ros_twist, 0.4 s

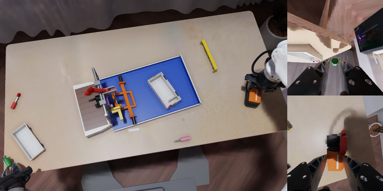R 433 -484 70, -4 2 -100, -37 -93 0, 41. L 275 514 44, 67 42 -61, -54 84 -1, 19. Camera 172 15 999, 31 -4 -95, -14 -99 0

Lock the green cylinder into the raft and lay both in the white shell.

right_twist: {linear: {x: 0.001, y: 0.000, z: 0.003}, angular: {x: 0.00, y: 0.00, z: 0.00}}
right_gripper: {position: 0.000}
left_twist: {linear: {x: 0.000, y: -0.004, z: 0.004}, angular: {x: 0.00, y: 0.01, z: -0.01}}
left_gripper: {position: 0.000}
